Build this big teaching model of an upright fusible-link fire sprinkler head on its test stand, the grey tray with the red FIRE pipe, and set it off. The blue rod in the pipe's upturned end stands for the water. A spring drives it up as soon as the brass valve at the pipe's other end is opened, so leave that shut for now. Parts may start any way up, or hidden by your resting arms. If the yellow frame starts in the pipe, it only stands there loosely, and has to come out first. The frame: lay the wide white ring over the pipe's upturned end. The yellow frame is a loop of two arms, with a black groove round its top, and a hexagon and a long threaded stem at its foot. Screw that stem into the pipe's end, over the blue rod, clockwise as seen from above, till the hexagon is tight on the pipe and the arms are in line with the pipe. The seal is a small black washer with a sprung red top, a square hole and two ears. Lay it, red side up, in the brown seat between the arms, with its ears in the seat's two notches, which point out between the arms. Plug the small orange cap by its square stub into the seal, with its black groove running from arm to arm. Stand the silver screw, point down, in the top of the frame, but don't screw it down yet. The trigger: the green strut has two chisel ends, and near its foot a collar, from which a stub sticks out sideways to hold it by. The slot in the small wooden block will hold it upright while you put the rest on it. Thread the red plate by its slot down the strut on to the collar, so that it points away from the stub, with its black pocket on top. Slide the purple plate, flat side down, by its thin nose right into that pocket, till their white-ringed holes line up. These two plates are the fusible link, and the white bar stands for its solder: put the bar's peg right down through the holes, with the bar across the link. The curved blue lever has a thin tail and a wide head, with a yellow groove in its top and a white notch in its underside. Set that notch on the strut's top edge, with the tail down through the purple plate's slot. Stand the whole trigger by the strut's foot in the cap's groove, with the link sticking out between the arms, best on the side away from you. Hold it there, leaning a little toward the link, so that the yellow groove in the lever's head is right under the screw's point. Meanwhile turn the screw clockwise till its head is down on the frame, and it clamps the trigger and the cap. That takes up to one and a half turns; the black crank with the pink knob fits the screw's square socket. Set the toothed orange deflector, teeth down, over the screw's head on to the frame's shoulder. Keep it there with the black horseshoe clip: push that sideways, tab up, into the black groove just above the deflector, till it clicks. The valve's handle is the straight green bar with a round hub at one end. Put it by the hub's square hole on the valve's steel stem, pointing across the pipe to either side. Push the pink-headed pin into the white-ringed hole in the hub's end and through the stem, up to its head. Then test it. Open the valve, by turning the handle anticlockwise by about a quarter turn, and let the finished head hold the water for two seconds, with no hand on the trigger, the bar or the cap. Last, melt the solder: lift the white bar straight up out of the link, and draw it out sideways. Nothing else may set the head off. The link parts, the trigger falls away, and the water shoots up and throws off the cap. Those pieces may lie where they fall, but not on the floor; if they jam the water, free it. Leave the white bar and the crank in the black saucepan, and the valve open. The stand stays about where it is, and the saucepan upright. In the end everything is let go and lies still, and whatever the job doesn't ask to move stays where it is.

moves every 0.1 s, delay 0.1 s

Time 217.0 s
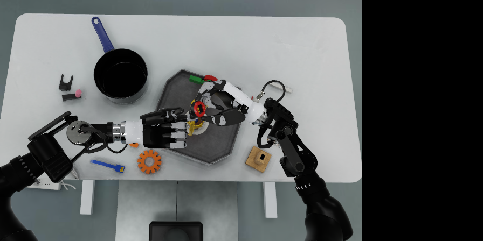C576 R507665297436442449470458586035e586700237 L501671295564434539572570502043e395669249

L494509502e498496499
L499502499e500494501
L499498501
hold
hold
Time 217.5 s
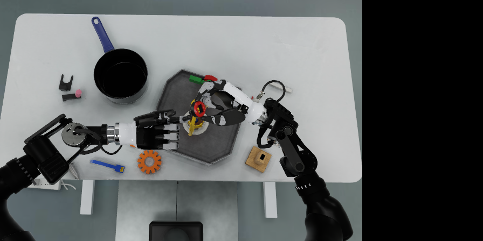C576 R507665297436442449470458586035e587700236 L498674295564434540571570502043e393668247

hold
R513506501497505496490 L491503501506497505500
R526513502494510492490 L483507502511495509500
R535525504491515488490 L474509504516492513500
R536533504490518486490 L469510505519491515500
R531539504489519485490 L466510506520491516500
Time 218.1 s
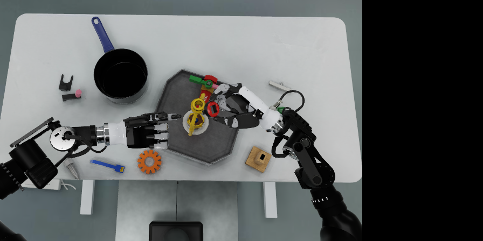C576 R518673299420449469482471594035e596698226 L489678296572439533556579524043e388663242

R526542504489518484490 L466511506521491516500e483476479
R519546503489518484490 L466511506521492516500e485478479
R514548504489519485490 L466506506522493515500
R505552503488518486490 L465509506521494516500
R499555503489518485490e499503490 L465512505520495516500
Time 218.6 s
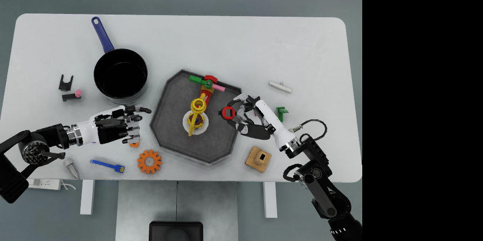C576 R527697303404473508511491599035e603696212 L472684298585453521527576560043e380653231

R492554502490516487490e493509498 L465512505520495516500
R487552503490515488490 L465512505520496517500
R485543503492512491490 L464513505520497517500
R484531503495509494490 L463513505520498517500
R483523505497506497490 L462514505519499518500
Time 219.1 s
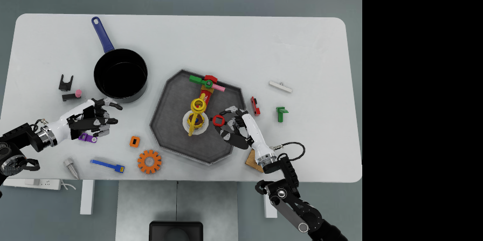C576 R523723304406498535535499594035e598702212 L455690300596476512503552585043e377648222

R481518506498503499490 L462513506519500518500
R480515508 L462513506518501519500
R478513509e475517506 L462514506518502520500
R476513509e473518505 L461514506517504520500
R476514508 L461514506515505520500
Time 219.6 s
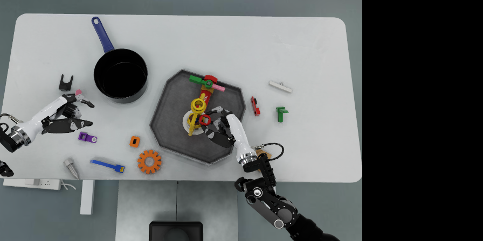C576 R514730307407500537537500593035e589708215 L438696301600506504494524597043e376645216

R485508505 L461514506513506521500
R495500503 L461514505513506522500
R500499502 L460513506511507523500
Re493505494 L460512506510508523500
Re492505493 L463510507507508522500
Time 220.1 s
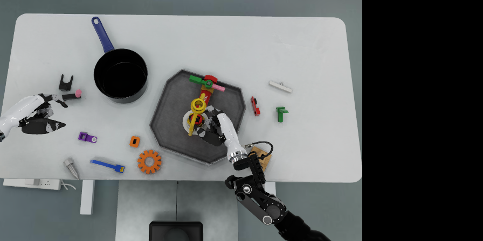C576 R509733309407500537537500593035e583712216 L416705303586550496504500600043e376644215

L465511506505508521500
L473509506503507517500
L479507504502506514500
L485505503501505511500
L487504503500504509500
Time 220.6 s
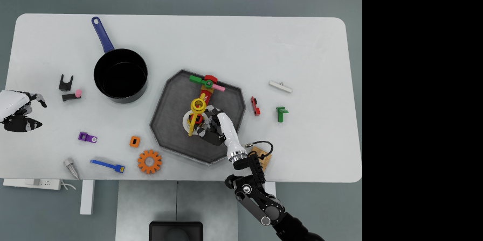C576 R509733309407499537537501593035e582713215 L401709304566574490516499599043e376644216

L494503502500502505500
Re497502496
Re497502496
hold
hold
